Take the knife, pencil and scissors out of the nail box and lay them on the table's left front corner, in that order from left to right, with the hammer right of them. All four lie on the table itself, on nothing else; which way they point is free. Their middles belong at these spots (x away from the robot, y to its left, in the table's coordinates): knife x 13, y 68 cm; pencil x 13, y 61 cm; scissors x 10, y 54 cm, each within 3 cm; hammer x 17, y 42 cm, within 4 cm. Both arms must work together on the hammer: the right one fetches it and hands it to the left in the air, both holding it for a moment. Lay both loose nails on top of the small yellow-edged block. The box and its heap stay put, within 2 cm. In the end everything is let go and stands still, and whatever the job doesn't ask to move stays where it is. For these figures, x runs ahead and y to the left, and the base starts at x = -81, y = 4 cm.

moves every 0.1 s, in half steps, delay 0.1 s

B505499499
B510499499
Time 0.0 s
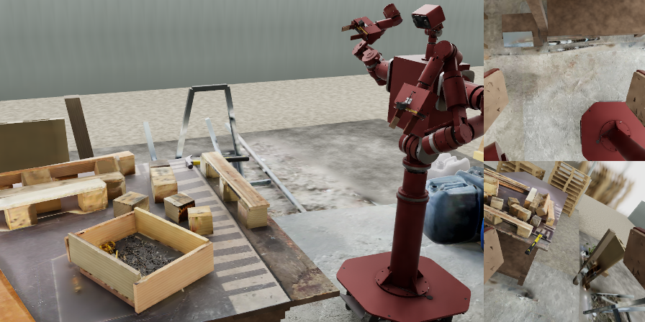C520 R626567890408517464461457581074e659598960 L629622656456589486471501596074e668618632 E500530

B515498499
B518497500
B519497500
B519496500
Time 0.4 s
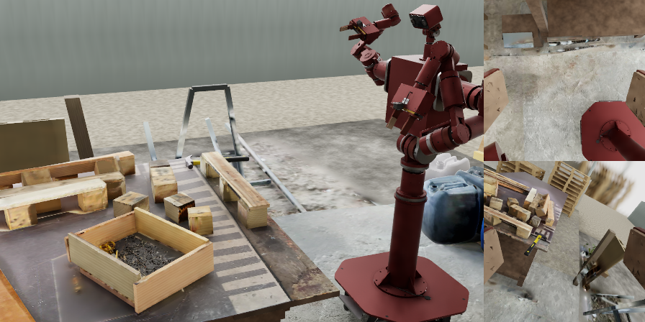C520 R622567889408517464461457581074e656598959 L625622656456589486471501596074e665618631 E500530

B518497500
B518496500
B518497499
B519496499
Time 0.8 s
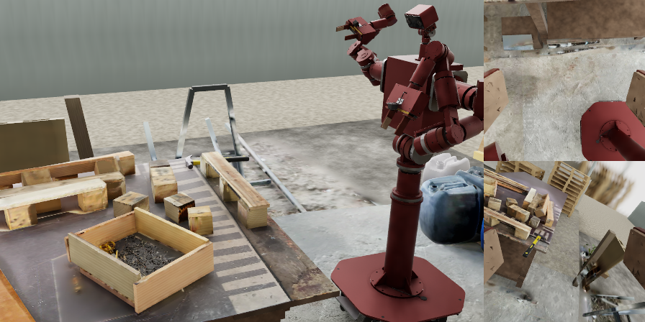C520 R618567888408517464461457581074e651598958 L620622655456589486471501596074e660618630 E500530

B519496500
B519496500
B519496500
B519497500
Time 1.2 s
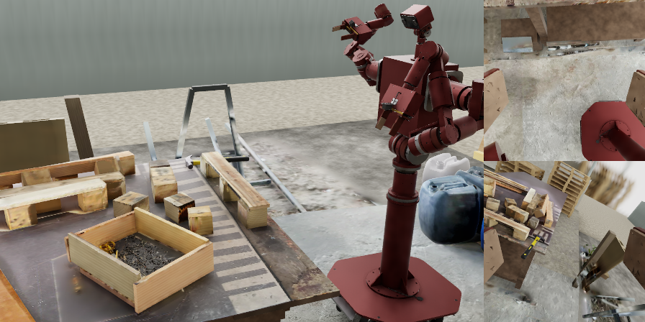C520 R613567887408517464461457581074e646598958 L615622654456589486471501596074e655618629 E500530

B519497500
B518497500
B518497499
B518496499
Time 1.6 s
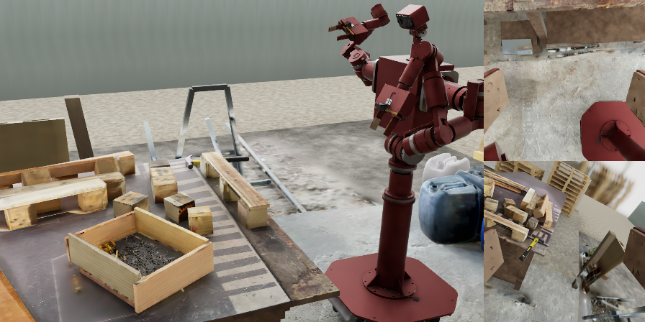C520 R608567886408517464461457581074e641598957 L611622653456589486471501596074e650618628 E500530

B519496500
B519496500
B519496499
B519497499
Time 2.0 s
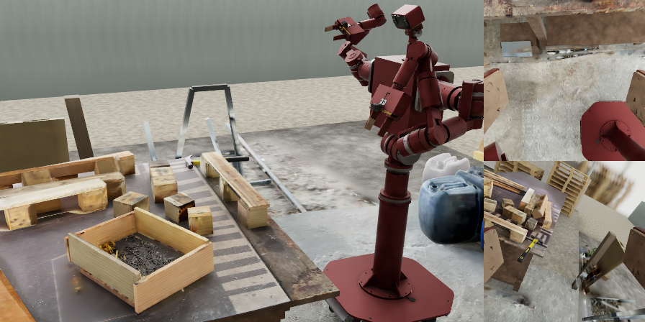C520 R603567886408517465461457581074e637598956 L606622652456589486471501596074e645618627 E500530

B519497500
B519497500
B519496499
B518496499
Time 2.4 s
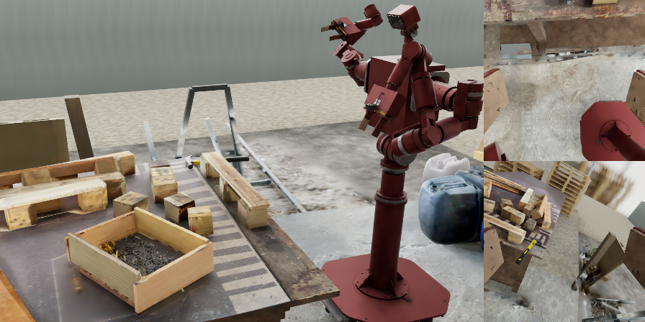C520 R599567885408517465461457581074e632598955 L601622651456589486471501596074e640618627 E500530

B518496500
B518497500
B519497499
B519497499
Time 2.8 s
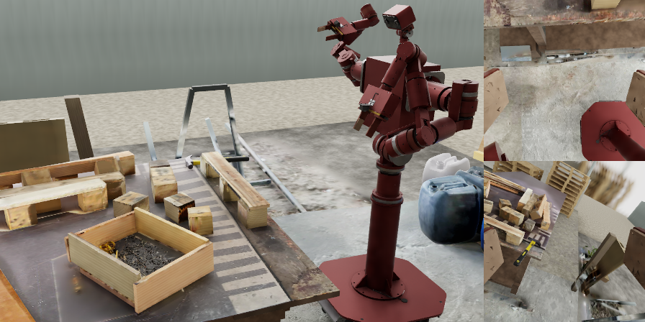C520 R594567884408517465461457581074e627598954 L596622650456589486471501596074e636618626 E500530

B519496500
B519496500
B519496500
B519496500
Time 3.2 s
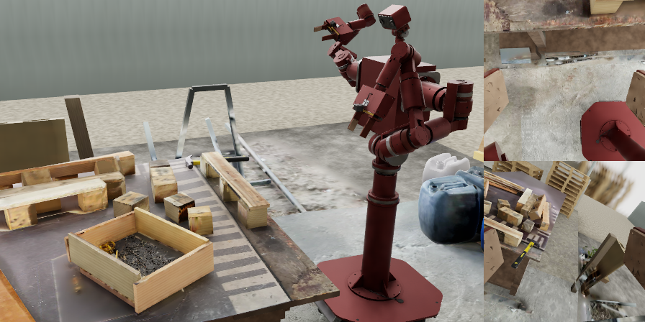C520 R589567883408517465461457581074e623598953 L591622650456589486471501596074e631618625 E500530

B518497499
B518497499
B518497500
B519496500
